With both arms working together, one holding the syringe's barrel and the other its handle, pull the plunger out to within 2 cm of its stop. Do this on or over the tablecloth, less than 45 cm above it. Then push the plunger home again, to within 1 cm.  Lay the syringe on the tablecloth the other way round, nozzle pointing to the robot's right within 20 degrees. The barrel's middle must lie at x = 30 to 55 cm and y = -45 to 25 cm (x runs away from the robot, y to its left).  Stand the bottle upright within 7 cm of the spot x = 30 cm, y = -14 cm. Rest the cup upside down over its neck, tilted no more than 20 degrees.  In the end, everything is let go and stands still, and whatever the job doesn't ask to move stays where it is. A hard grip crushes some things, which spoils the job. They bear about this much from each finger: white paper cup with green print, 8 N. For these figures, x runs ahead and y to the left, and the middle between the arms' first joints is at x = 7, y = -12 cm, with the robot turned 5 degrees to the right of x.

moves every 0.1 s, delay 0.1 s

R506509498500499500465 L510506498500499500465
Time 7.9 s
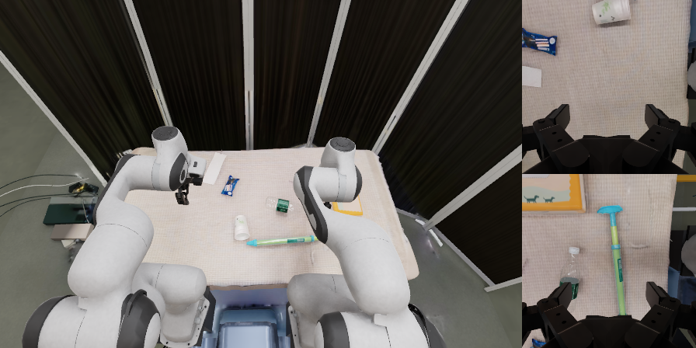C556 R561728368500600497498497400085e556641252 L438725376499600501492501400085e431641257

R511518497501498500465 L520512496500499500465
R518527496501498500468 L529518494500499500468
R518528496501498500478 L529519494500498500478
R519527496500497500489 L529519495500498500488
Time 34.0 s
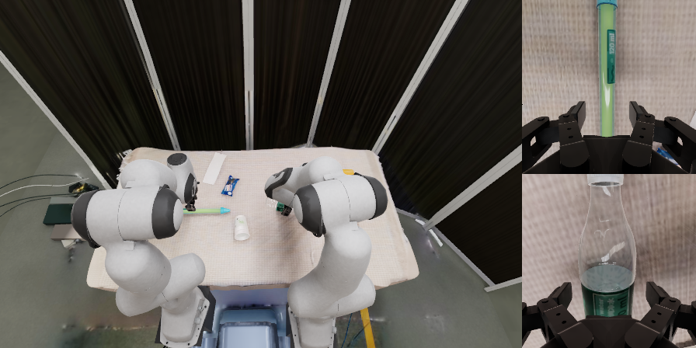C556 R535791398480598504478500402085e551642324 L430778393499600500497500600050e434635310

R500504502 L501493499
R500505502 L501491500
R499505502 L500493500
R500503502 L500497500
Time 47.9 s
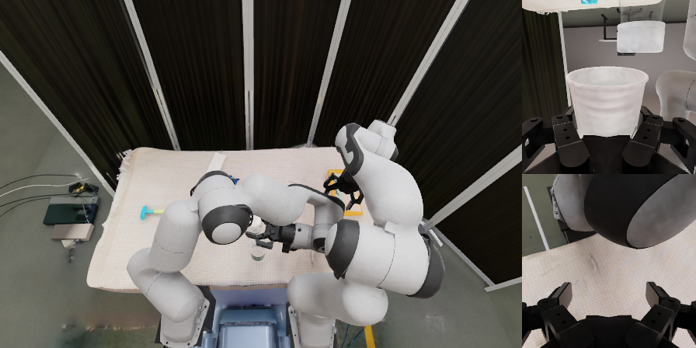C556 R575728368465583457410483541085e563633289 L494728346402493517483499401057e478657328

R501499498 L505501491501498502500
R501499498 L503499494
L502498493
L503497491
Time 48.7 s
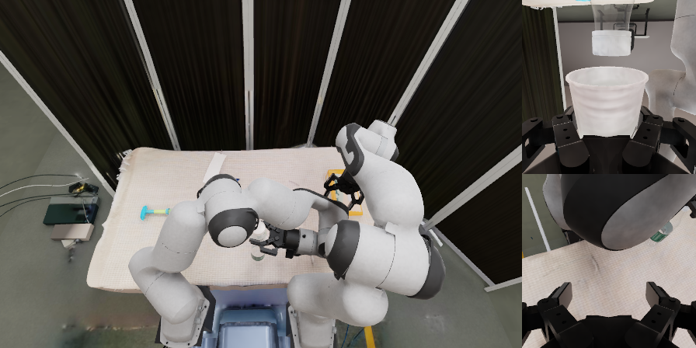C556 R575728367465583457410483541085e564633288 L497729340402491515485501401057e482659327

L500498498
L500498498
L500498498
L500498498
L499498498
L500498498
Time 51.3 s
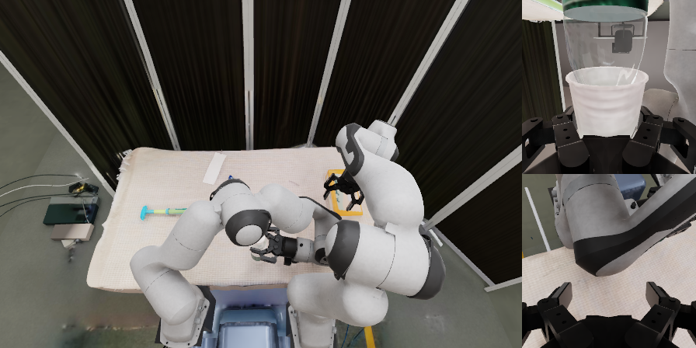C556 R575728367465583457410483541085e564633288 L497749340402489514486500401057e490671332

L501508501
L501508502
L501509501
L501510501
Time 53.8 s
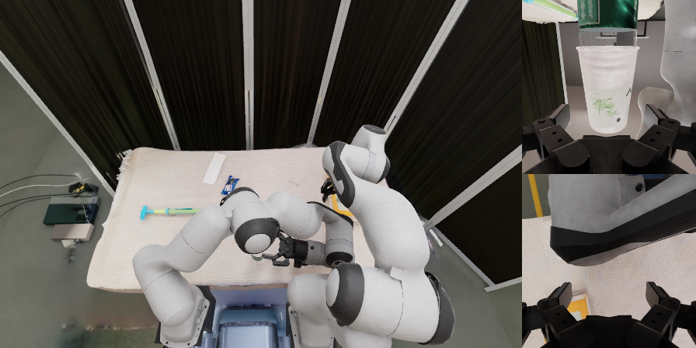C556 R575728368486597478402490519085e562635268 L508750338402489515485500401085e496678329

L512493498
L513493497
L511494497
L508496498
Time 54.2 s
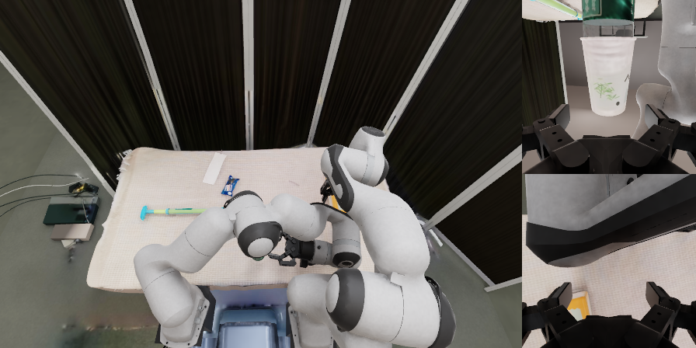C556 R576728368487597479402491518085e562636266 L513748337402489515485500401085e498680327

L507497499
L506497499
L507496499
L507496499
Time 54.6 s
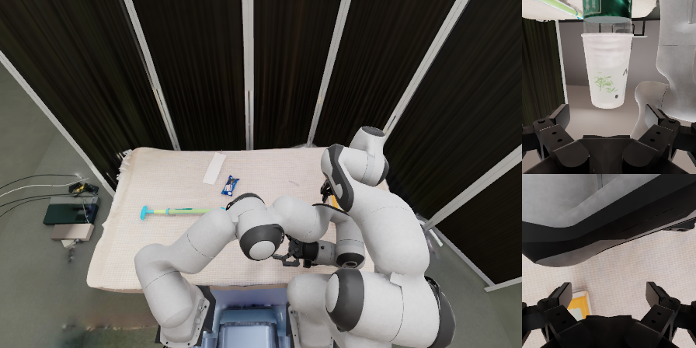C556 R576728368487597479402491518085e561636266 L516747337402489515485500401085e499681326

L505497500
L502499500
hold
hold
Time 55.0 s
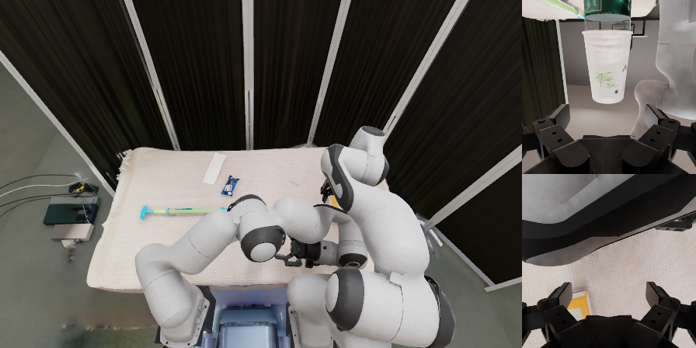C556 R576728368487597479402491518085e561636267 L518746337402489515485500401085e500682325

hold
hold
hold
hold
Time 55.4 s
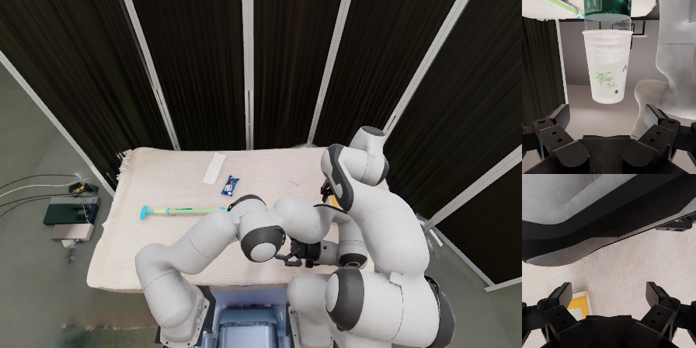C556 R576728368487597479402491518085e561636267 L518746337402488515485500401085e500682325

hold
hold
hold
hold
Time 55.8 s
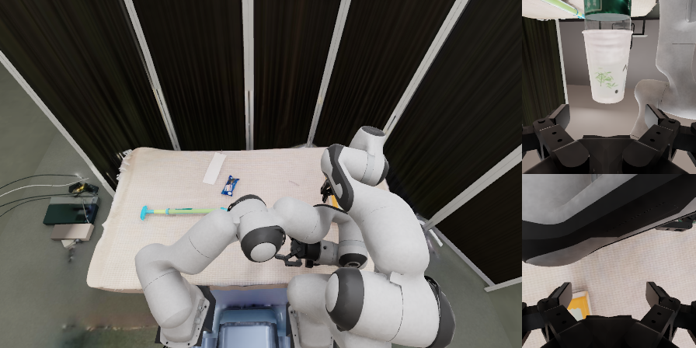C556 R576728368487597479402491518085e561636267 L518746337402488515485500401085e500682325

hold
hold
hold
hold
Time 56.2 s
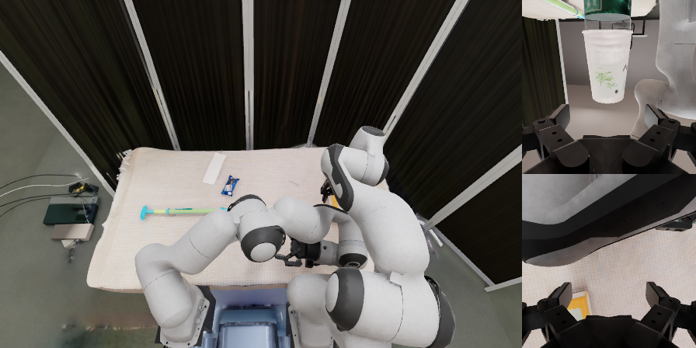C556 R576728368487597479402491518085e561636267 L518746337402488515485500401085e500682325

done
